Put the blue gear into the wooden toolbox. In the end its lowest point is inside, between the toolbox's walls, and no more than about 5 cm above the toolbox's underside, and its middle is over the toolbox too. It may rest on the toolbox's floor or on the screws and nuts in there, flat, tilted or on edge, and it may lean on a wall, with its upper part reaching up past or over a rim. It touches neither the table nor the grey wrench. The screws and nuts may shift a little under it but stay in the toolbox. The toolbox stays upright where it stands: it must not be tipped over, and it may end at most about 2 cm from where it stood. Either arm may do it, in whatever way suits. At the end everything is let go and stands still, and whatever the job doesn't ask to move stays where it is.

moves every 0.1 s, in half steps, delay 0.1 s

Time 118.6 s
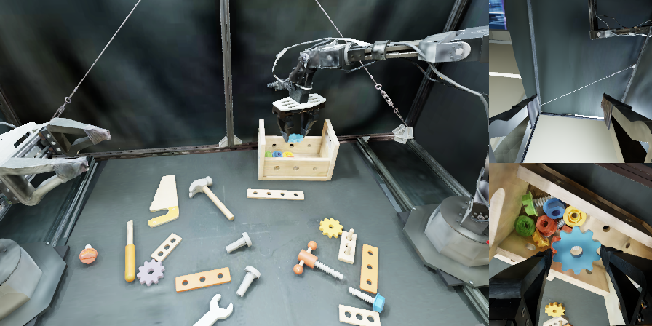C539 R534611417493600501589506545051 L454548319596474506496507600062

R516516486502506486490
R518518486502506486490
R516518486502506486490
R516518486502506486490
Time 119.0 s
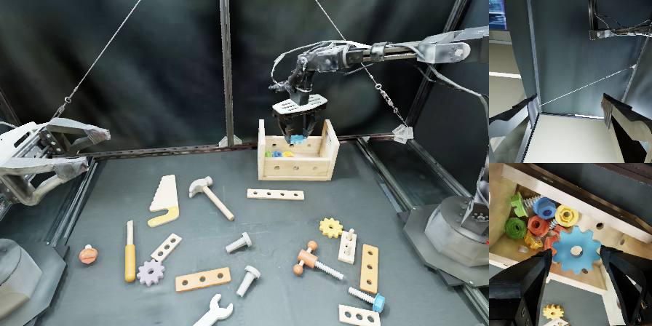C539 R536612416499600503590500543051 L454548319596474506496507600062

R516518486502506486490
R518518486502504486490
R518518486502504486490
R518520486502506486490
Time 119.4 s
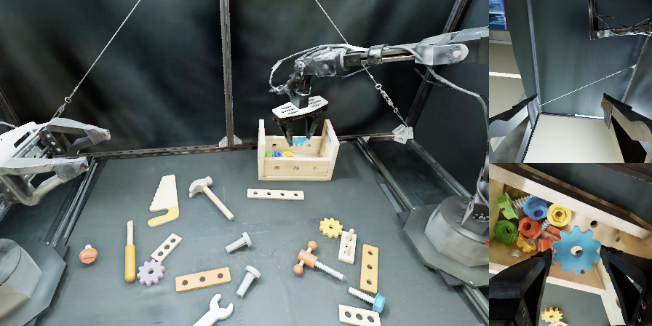C539 R538614416505600505592494539051 L454548319596474506496507600062

R518520486502506486490
R516520486501504488490
R518520486499504488490
R516520488501506488490
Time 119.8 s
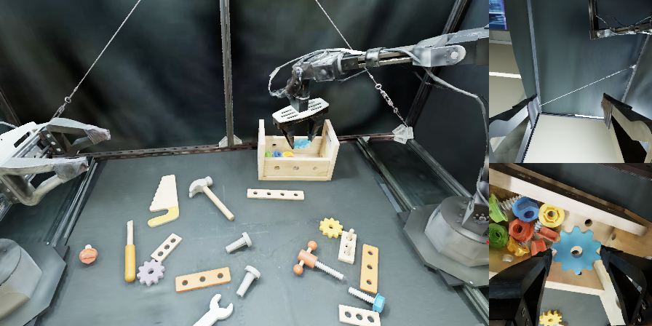C539 R539616416510599507592488536051 L454548320596474506496507600062

R516522488501506488490
R516522488501504488490
R514522488499504490490
R514522486499504490490
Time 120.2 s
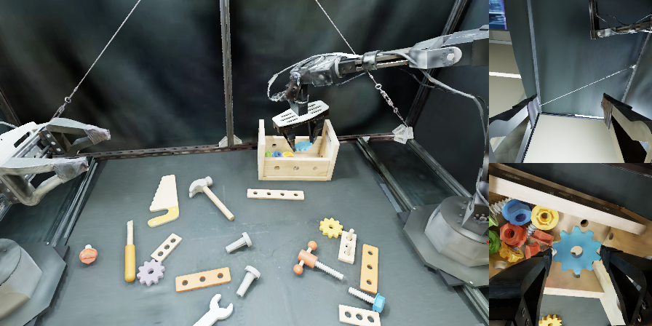C539 R541618416515599508593483533051 L454548320596474506496507600062

R512522487499504492490
R512522487499502492490
R512522487499502492490
R512522487501502492490
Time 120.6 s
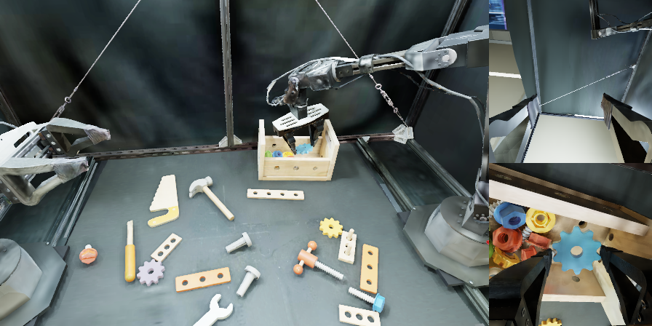C539 R542620416518598508593481532051 L454548320596474506496507600062

R510522487501502494490
R508522487
R509522489
R508524487
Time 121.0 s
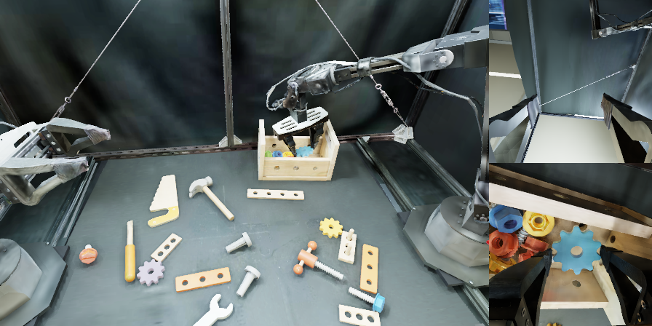C539 R542623416519598509593479531051 L454548320596474506496507600062

R508522487
R508524487499500494490
R505522489
R507522489499502494490
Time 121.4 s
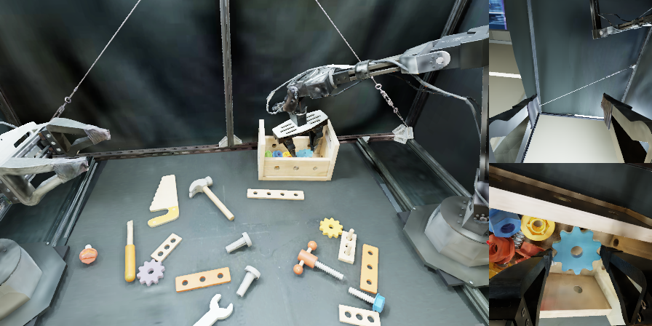C539 R543625416519598509593479531051 L454548320596474506496507600062

R507522489
R500500500500500500490
R500500500
hold
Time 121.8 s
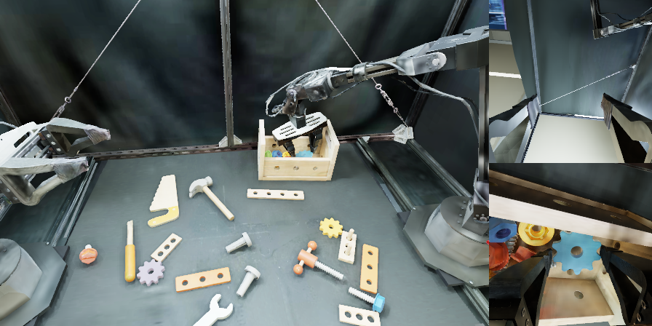C539 R543627416520597510593478530051 L454548320596474506496507600062

hold
hold
R502500496
R502500496
R502500496500500498514
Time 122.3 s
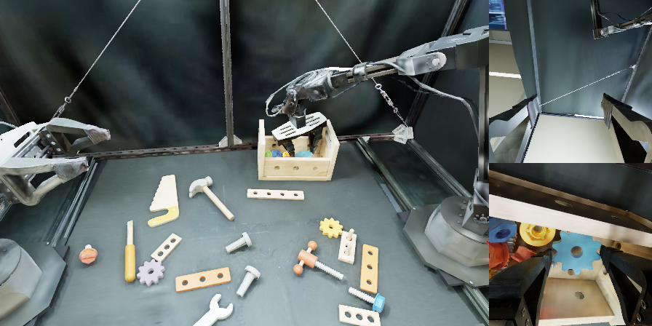C539 R542627416520598510593478531051 L454548320596474506496507600062

R502500498500500498506
R502500498500502498505
hold
hold
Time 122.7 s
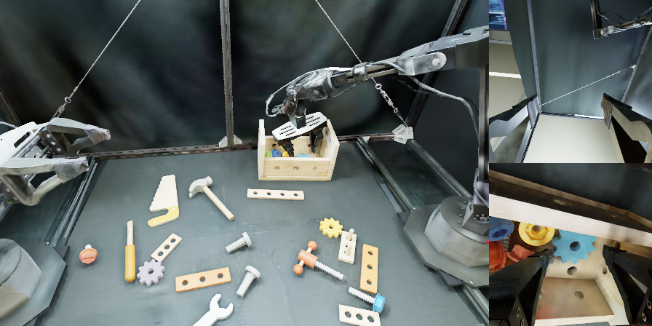C539 R543627416520597510593478530057 L454548320596474506496507600062

hold
hold
hold
R500488500
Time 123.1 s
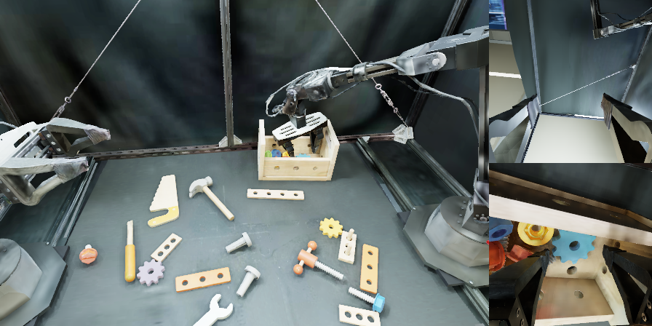C539 R543627416521597510593478530057 L454548320596474506496507600062

R498476498
R494450497
R488424501
R484402500
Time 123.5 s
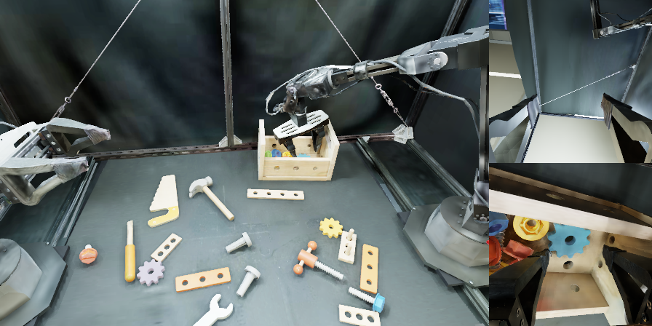C539 R544624415523597508593476529057 L454548320596474506496507600062

R480390500502496504500
R480386498502496504500
R480390496
R482408496
